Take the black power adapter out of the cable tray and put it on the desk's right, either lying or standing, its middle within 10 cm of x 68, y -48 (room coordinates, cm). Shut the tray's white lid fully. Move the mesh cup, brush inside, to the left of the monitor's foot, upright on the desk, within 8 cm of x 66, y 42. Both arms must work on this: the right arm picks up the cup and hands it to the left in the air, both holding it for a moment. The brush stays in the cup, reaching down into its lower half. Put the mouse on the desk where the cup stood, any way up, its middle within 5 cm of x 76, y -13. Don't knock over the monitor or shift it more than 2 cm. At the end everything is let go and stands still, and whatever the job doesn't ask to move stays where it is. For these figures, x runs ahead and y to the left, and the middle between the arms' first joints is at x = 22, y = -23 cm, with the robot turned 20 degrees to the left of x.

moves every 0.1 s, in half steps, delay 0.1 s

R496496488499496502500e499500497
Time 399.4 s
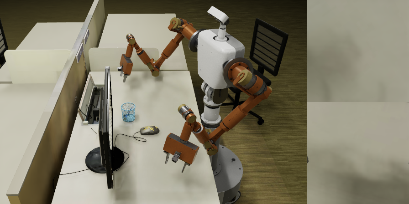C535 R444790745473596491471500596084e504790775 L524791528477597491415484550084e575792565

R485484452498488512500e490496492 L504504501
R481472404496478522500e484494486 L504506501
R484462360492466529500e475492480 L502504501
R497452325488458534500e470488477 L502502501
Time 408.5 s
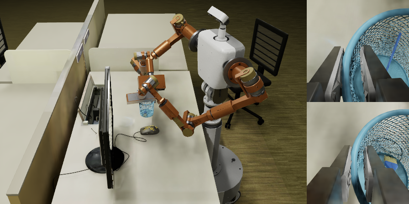C535 R499763629510570430402496482007e481771739 L479763632491571570599497517010e545771579

hold
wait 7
R500500500500500500540
R500500500500500500540
R500500500501498503531
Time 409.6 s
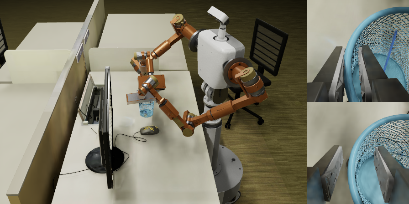C535 R499763629509570430401497484036e481771739 L479763632491571570598496517007e545771579

R502502501502500501509
hold
hold
hold
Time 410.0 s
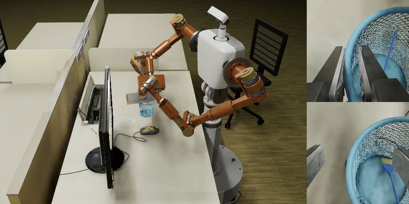C535 R499762629509570430401496484055e480770738 L479763632491571570598496517007e545771579

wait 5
R497478520e490492505
R492442557e472478513
R490434564e469474514
R492466533e484486509
R497494508
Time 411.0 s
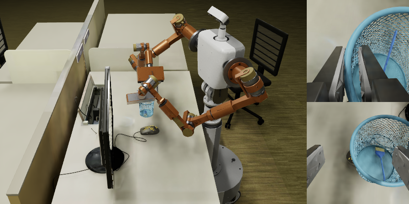C535 R497753638508570429401496484055e476767740 L479763632491571570598496517007e545771579

hold
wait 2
L491502484500494500500e501502496
L463504442502478501500e507508487
L434508383503454503500e513516475
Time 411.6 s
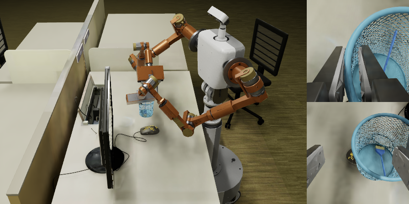C535 R497753638508570429401496484055e476767740 L477763629488570570598496520007e546771578

L418514320505434504500e522524463
L422524262506420502500e528528457
L443534216504410499500e531530454
L480542189503406499500e536530453
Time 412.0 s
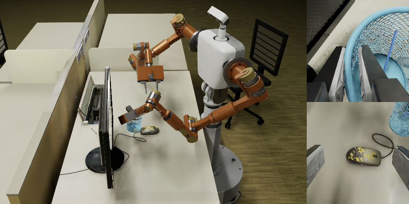C535 R497753638508570429401496484055e476767740 L463766596458568561581497559007e549775572

L522548183501406498500e537530456
L558552202499412496500e536526460
L580548246498424493500e529520466
L581536310498442493500e522514474
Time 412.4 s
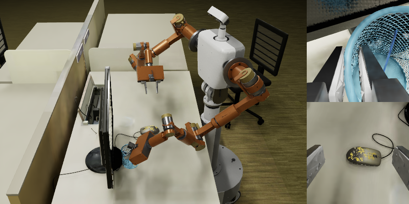C535 R497753638508570429401496484055e476767740 L465775531430568521526496597007e557781563

L555522388499466497500e514508484
L524508458500488500500e506504494
L505502493
hold
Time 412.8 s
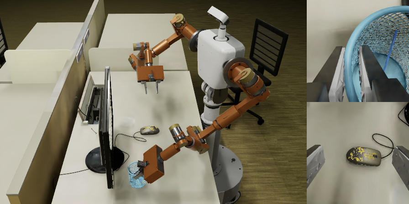C535 R497753638508570429401496484055e476767740 L477781504429570501497496600007e561784559

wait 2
L499518497e520512492
L498554499e561534479
L504568501e572538477
L506540500e541520487
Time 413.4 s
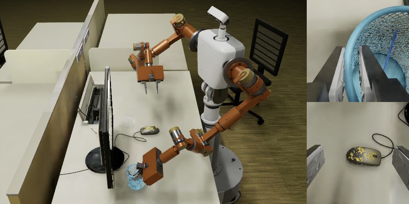C535 R497753638508570429401496484055e476767740 L476787504428570501498496600007e566787557

L504510499
hold
hold
hold
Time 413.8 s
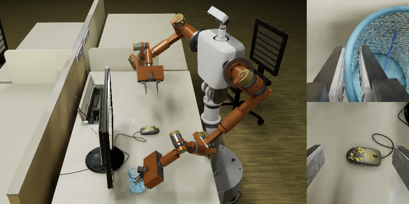C535 R497753638508570429401496484055e476767740 L476790504429570501498496600007e571789556

hold
L500500500500500500540
L500500500500500500540
L500500500500500500540
L500500500500500500538
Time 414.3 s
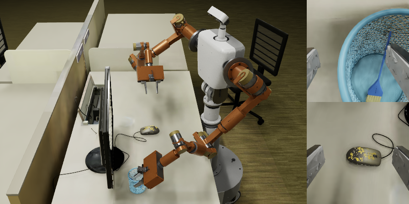C535 R497753638508570429401496484055e476767740 L476790504429570501498496600053e571789556

L500500500500500500525
L500500500500500500505
hold
hold
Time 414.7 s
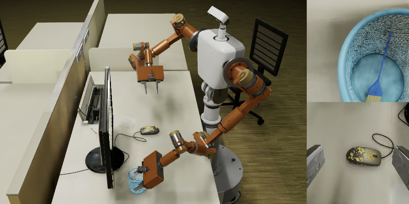C535 R497753638508570429401496484055e476767740 L476790504429570501498496600084e571789555

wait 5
L512476496e506498479
L539424491500498500500e524496434
L563396495e540490402
L559422500e535490419
L529470502e517496464
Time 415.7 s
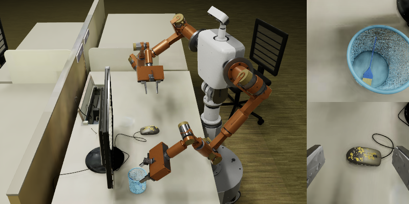C535 R497753638508570429401496484055e476767740 L485774504428569500496496600084e575788544

L507496498
hold
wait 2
R482504498501506498500e499500502
R431516492508528490500e497498503
